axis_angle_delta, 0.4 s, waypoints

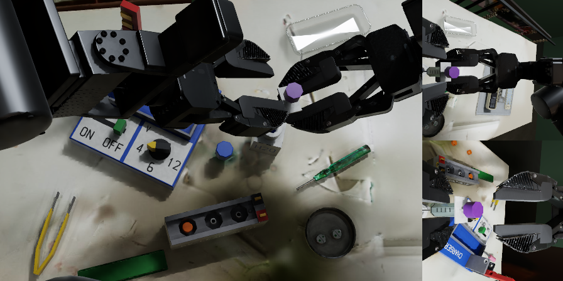R 415 -161 149, -22 84 -49, 97 26 1, 20. L 408 -119 221, 20 -80 -57, -97 -24 0, 34. Camera 139 7 857, 31 -8 -95, -2 -100 8

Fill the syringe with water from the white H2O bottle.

right position: 0.1 0.1 -0.3; rotation: 0.69 0.44 -0.57 1.7; gripper: 0.7
left position: 0.0 0.0 0.0; gripper: 3.5
